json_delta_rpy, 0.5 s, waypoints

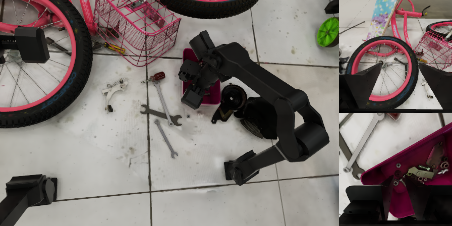R 299 -180 49, 0 0 -100, 82 -57 0, 24. L 346 307 272, 75 -1 -67, -1 -100 1, 86. Camera 74 75 702, 20 -22 -95, -8 -97 21

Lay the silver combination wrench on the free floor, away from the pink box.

{"right": {"position": {"x": -77.1, "y": 4.0, "z": 48.1}, "rotation": {"roll": 8.7, "pitch": -6.7, "yaw": -22.3}}, "left": {"position": {"x": 0.0, "y": 0.3, "z": 0.4}, "rotation": {"roll": 0.0, "pitch": -0.1, "yaw": 0.0}}}
